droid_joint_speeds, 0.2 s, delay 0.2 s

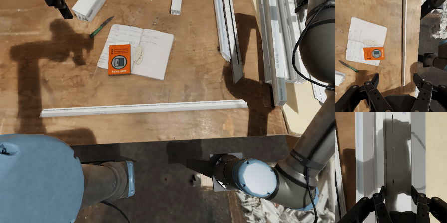R joints -111 -144 -34 -86 89 -13, 757 -753 151, 12 -8 -99, -15 -99 6, 64. L joints -85 -95 -68 -114 92 95, 487 226 402, -14 -1 -99, -99 -1 14, 87. Camera 82 0 728, 28 -5 -96, -6 -100 3

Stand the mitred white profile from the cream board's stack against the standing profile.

[0.18, 0.47, -0.52, 0.01, -0.09, 0.75, 0.72, 0.00, 0.00, 0.00, 0.00, 0.00, 0.00, 0.00]
